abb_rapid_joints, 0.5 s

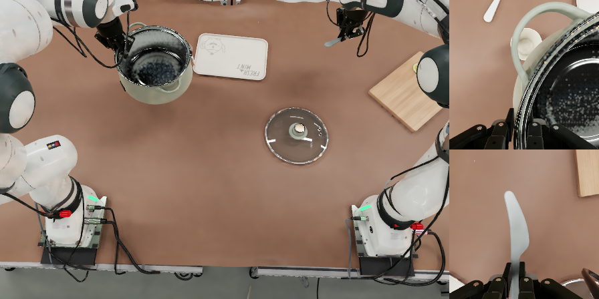R joints 34 13 -24 -110 10 123 64, 593 -393 229, 1 4 -100, -85 -52 -3, 13. L joints 32 -12 -48 -133 -14 124 8, 466 377 250, -1 -6 -100, -25 -97 6, 19. Camera -297 24 1180, 41 0 -91, 3 -100 2
T_ROB_R: MoveAbsJ [34.4,12.9,-24.3,-110.3,9.5,123.1,64.0], vmax, fine, tool0;
T_ROB_R: g_MoveTo 13.2;
T_ROB_L: MoveAbsJ [32.3,-11.9,-47.7,-132.6,-14.1,124.2,7.7], vmax, fine, tool0;
T_ROB_L: g_MoveTo 19.2;

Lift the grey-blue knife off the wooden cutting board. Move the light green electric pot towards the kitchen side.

T_ROB_R: MoveAbsJ [34.0,16.2,-24.4,-106.5,8.1,121.1,62.9], vmax, fine, tool0;
T_ROB_R: g_MoveTo 0.1;
T_ROB_L: MoveAbsJ [29.3,-7.2,-53.3,-124.9,-12.0,121.0,-1.9], vmax, fine, tool0;
T_ROB_L: g_MoveTo 0.0;
